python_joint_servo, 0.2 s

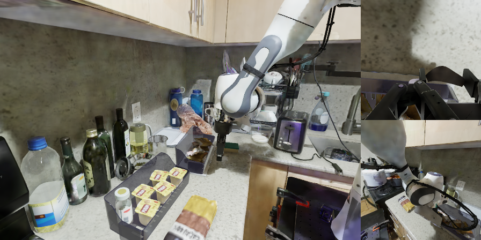R joints -29 11 12 -144 -7 157 -31, 456 -130 90, 4 -1 -100, -32 95 -3, 54. Camera 200 578 487, 52 -80 -31, -84 -55 1
arm.servo_j([-0.504, 0.189, 0.208, -2.520, -0.120, 2.746, -0.540])
arm.gripper.move(0.054)

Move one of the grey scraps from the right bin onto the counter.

arm.servo_j([-0.460, 0.294, 0.140, -2.576, -0.188, 2.931, -0.406])
arm.gripper.move(0.014)
